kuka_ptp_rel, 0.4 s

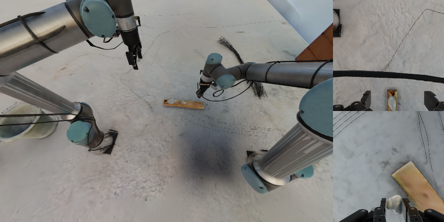R joints 117 -72 108 -126 -90 -26, 429 -142 75, 1 0 -100, -80 60 0, 30. L joints 39 -98 92 -84 -90 38, 373 258 362, 0 0 -100, 100 2 0, 87. Camera -118 20 747, 49 10 -87, 14 -99 -3

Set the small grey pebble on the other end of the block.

R: PTP_REL {A1 1.18, A2 -0.16, A3 0.29, A4 -0.14, A5 -0.01, A6 -0.41}
R: GRIP(0.2)
L: GRIP(87.6)
